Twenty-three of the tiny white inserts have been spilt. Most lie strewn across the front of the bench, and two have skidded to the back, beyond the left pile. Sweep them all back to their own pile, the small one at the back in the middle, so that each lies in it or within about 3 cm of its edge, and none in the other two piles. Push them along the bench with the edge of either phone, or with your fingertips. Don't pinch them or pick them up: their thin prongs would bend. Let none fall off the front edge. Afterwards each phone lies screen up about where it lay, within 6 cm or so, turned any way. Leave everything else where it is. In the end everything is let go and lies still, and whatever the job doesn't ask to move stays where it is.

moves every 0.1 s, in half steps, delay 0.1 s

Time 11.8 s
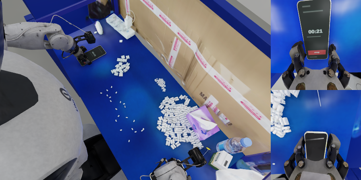C565 R545711254533593515545499411078e492633174 L427711404530593520552502415080e346615359

R495506497 L496506492
R495506497 L496506492
R495506497 L496506492
R495506497 L496506492
R497506498 L496506492
R497506498 L496506492
R495506497 L496506492
R494488498 L495486489
R494470498 L496468488
R486468517 L504468469
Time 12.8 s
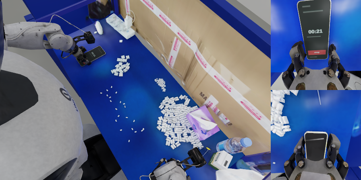C565 R543710253532594515545499411078e492633174 L427710403530593519552500415080e345614359

R477478533499496497490 L514478449
R450492562500490500490 L520492404499504502490
R432500582500488500490e490550549 L524498378500506500490
R421502596500486500490e484558562 L527502358498506499490
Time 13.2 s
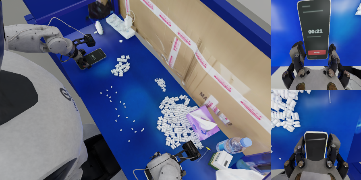C565 R537707260532594514548497413078e493635177 L429706391530593520552502415080e343613356

R415502599500486500490 L528500357497506501490
R428500586500488500490 L535502379
R443500572500490500490 L543504403500504500490
R463500550501494498490e479530541 L539504440504504501490
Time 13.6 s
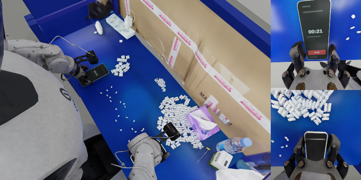C565 R523708276531594515555496417078e492643187 L434707369529594519550502413080e342616352

R473498535501494498490e470528530 L536504459
R484502516 L521502483
R495500507 L508500496
hold
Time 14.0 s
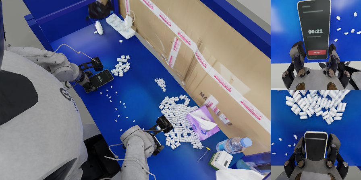C565 R518708283531594517558495419078e488648193 L440708360529593520548504413080e347623352

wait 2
R501506503
R501514503503502499490
R499516502e467512502
R498512499e464514502
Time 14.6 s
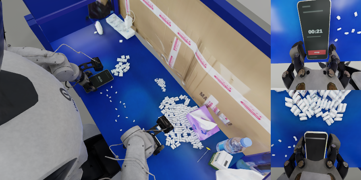C565 R518710283532593517558495419078e487648194 L440708360529593520548504413080e347623352

R494508501
R495504504
R485500521
R476500535e471520536
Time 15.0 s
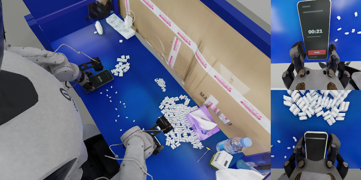C565 R517711284532593517557495418078e483651195 L440708361529593520548504413080e347623352

R464500555e461528553
R454502563
R452500569
R455500569e458520568
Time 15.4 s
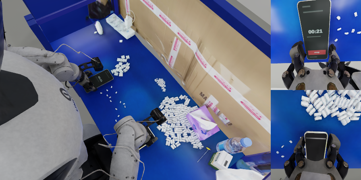C565 R511711294532593517557495418078e477655205 L440708361529593520548504413080e347623352

R457498570e444518571 L500508500502500501490
R449502570 L500516500
R452504566 L498518496
R455500569e452502566 L499514497
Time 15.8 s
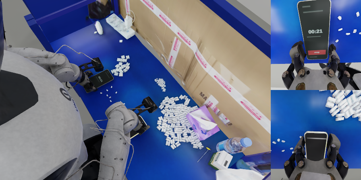C565 R503711307532593517557495418078e469657218 L440709361529593521548505413080e347623352

R460500558e442500560 L502508494
R463500547 L503504492
R476502532 L513502477
R482500526e458494529 L523502463
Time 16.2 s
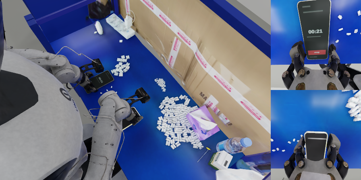C565 R496711317532593517557496418078e462657228 L440711360529593521548505413080e348624351

R498492503e454496510 L536502440
R505488479 L544502429
R521480466504502505490 L546500423
R526474462505500506490e477500474 L547500425
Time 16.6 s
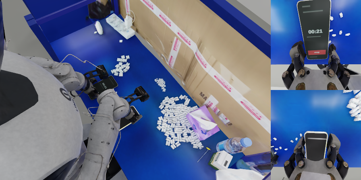C565 R495709318531593517558496418078e456657230 L446711352528593522549506413080e352631348

R541484444e476500464 L547502425e543550452
R548496426 L547502425e543550442
R565502406 L537504433
R572500396498504499490 L530504446
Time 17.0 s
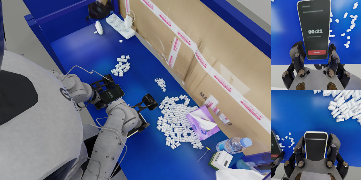C565 R504706306528594520558500419078e454657221 L456710336529593522548506413079e361640340

R578500391499506497490 L523502460
R578500391 L518502466e517518454
R577500388498504499490 L502494494e495504465
R579500389 L481488514494498501490
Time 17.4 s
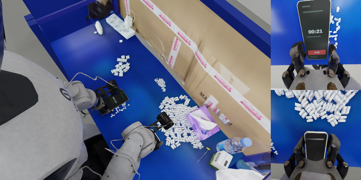C565 R519706285529594520557500418078e458656206 L460710330529593522548505412079e364644335

R579498392498506499490 L479482520496508499490
R579498389499508497490 L483478510495518497490
R573500405499512497490e527480443 L483488496497536498490
R570504417498516499490e533482455 L484498489497550501490
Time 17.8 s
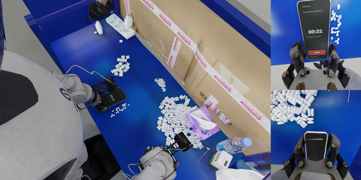C565 R532706267529594519555500416078e461654196 L457707332531593517543502410079e360641336

R555504441498514499490 L481504485499554502490
R547504457498514499490 L486500488500554500490
R525512478500508500490 L486502485499554502490
R514518490e515492486 L486502485499554502490
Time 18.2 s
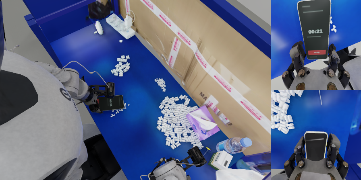C565 R543708253531594515545499411078e465651190 L454707330535594501502501400079e357634349

R504516498e517492483 L486502485500554500490
R501510498 L486502485500556500490
R502504501500500500523 L486504485499556502490
R502504501500500500523 L485506487499554502490
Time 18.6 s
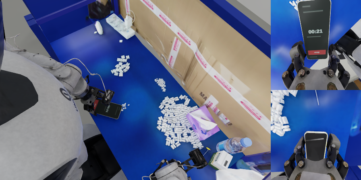C565 R544710252531594515545499410078e467650188 L451707326532594487462500408079e359629358

R502502501500500500520 L485504487499552502490
R499502502500500500505e512492486 L483504486499554502490
R499484502500500500511e518488481 L485504487497554501490
R501468498498498499510 L485506487497552501490
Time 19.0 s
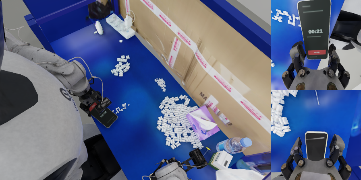C565 R544711253531594515544500410100e468650187 L449707323525594477433500426079e362627365

R502444501501498498517 L490504490499540502490
R502428501500500500512 L493504493499530502490
R504428501501500498507e545474470 L496502495500514500490
R506434502e552468463 L499502497
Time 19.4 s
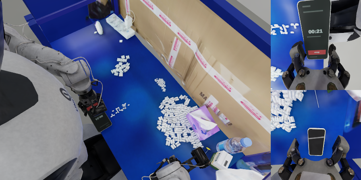C565 R544699253531594515544500410119e472648184 L447708322516594470413499451079e366626368

R504454498 L499500494
R502470501 L497500493e508494510
R500486500e525482485 L497500493e508494510
R503494499e522484486 L498500496
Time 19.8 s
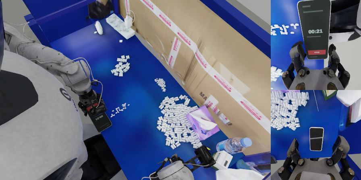C565 R544691253531594516545500411120e478644180 L447708322516594470413499451079e367626369

L499500494
L499500494
L498500496
L498500496
L499500494
L499500494
L499500494
L497500493
L497500493
L498500496
L498500496
L498500496
L498500496
L498500496
L498500496
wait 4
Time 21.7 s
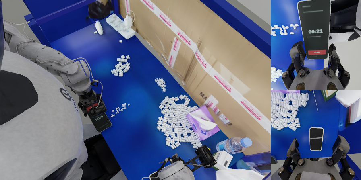C565 R545691253532594516545500411120e480642178 L447708321516594469413499451079e367626370

hold
L499508497
L499516494501500503490
L498518496
L500512500
L505506506
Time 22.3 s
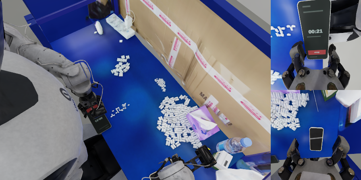C565 R545691253532594516545500411120e480642178 L446710320514594469413497451079e367627369

L507504507
L524504519
L538502529e533506513
L560502544e546508517
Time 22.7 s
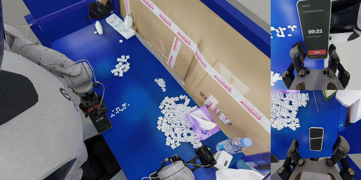C565 R545691253532594516545500411120e480642178 L448711321514594468413497451079e370628369

L570500551
L576500552
L576500552
L576500555e565502518
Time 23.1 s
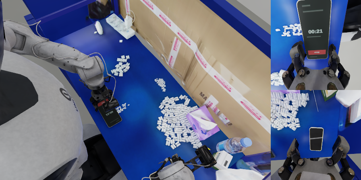C565 R545691253532594516545500411120e480642178 L460711329514594468412497452079e379630371

L576500555e567494522
L576500555
L574500551
L575500549
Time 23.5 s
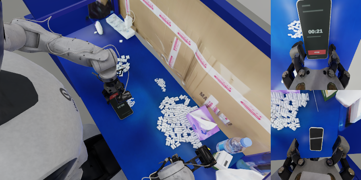C565 R545691253532594516545500411120e480642178 L474711338514594469413497452079e391630374

L574500551e571482517
L573500553e576472521
L571500559
L572500554
